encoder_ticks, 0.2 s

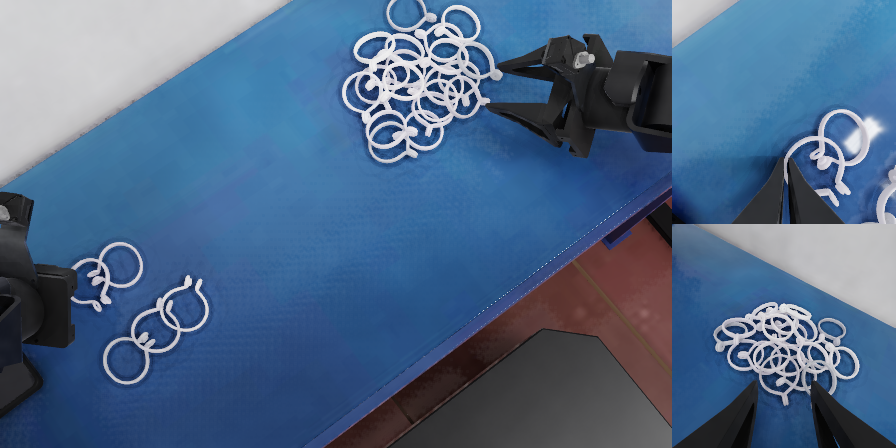R joints 0 37 26 -93 -24 11 15, 519 -205 67, 74 47 -48, 59 -80 11, 40. L joints 40 -33 -49 48 48 -38 -42, 631 256 15, 25 -42 -87, -69 -71 14, 3. Torso joints 40. Base. Camera 328 143 885, 21 -15 -97, -59 -80 0
2045,2465,2342,987,1771,2177,2221,40,2504,1678,1492,2591,2596,1618,1566,3,40,0,0,2048

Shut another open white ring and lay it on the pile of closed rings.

2064,2429,2352,940,1841,2116,2243,40,2503,1680,1492,2592,2597,1618,1566,0,40,0,0,2048
